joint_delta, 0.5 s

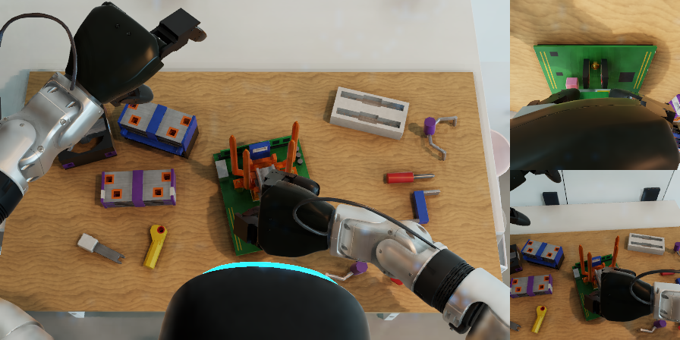R joints -35 -37 62 6 -92 -15 -25, 281 5 51, 45 15 -88, -32 95 0, 29, tips -30 66 135, -30 101 127, -56 40 57. L joints -53 69 -58 8 13 -12 21, 380 130 225, 41 -39 -82, 56 -60 57, 79, tips 11 38 133, 9 130 136, 43 42 57. Camera 0 0 859, 38 4 -92, 9 -100 -1

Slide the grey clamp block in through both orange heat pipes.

R465532498568505488472471t500500500i500500500 L500500500500500500500505t500500500i500500500
